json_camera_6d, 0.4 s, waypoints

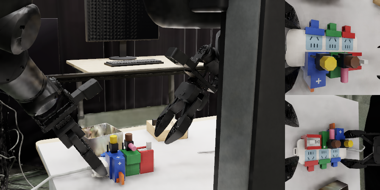R 52 115 949, -58 81 -6, -37 -19 91, 60. L -109 192 927, 53 75 40, 39 20 -90, 69. Camera 400, 0 -98 -21
{"right": {"position": [0.052, 0.115, 0.949], "rotation": [-0.728, -0.548, -0.413, -0.370, -0.193, 0.909], "gripper": 0.060}, "left": {"position": [-0.109, 0.192, 0.927], "rotation": [0.751, -0.633, 0.187, 0.392, 0.200, -0.898], "gripper": 0.069}}

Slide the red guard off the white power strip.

{"right": {"position": [0.031, 0.116, 0.941], "rotation": [-0.714, -0.557, -0.424, -0.386, -0.192, 0.902], "gripper": 0.060}, "left": {"position": [-0.109, 0.192, 0.927], "rotation": [0.751, -0.633, 0.188, 0.393, 0.201, -0.897], "gripper": 0.028}}
